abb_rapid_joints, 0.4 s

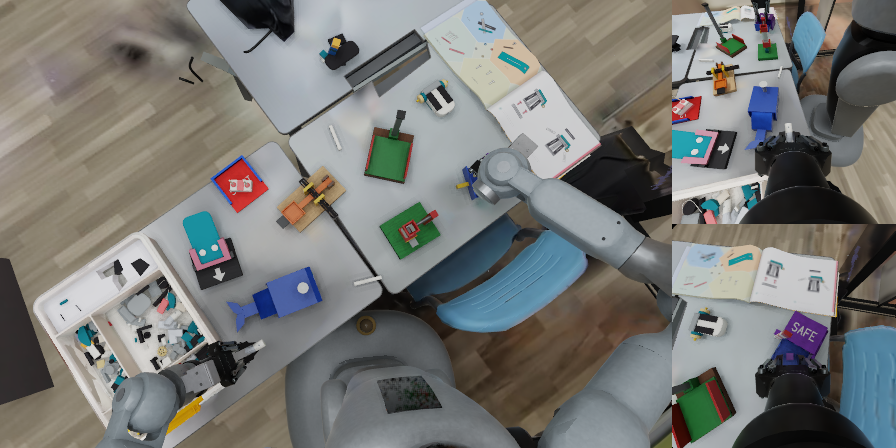R joints 8 37 -60 93 150 7 71, 499 -310 37, 17 -20 -97, -77 -64 0, 32. L joints 149 -36 -84 -132 -15 10 50, 150 281 103, 16 -47 -87, -95 -32 0, 18. Camera 257 85 1165, 14 -2 -99, -10 -100 0
T_ROB_R: MoveAbsJ [8.0,37.1,-60.0,92.6,150.1,6.8,71.5], vmax, fine, tool0;
T_ROB_R: g_MoveTo 32.3;
T_ROB_L: MoveAbsJ [149.2,-35.6,-83.7,-132.1,-15.2,9.7,49.7], vmax, fine, tool0;
T_ROB_L: g_MoveTo 18.0;

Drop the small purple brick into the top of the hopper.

T_ROB_R: MoveAbsJ [8.0,37.6,-60.1,91.9,150.3,6.5,71.8], vmax, fine, tool0;
T_ROB_R: g_MoveTo 0.0;
T_ROB_L: MoveAbsJ [149.5,-39.4,-92.0,-129.3,-19.2,8.0,56.9], vmax, fine, tool0;
T_ROB_L: g_MoveTo 0.0;
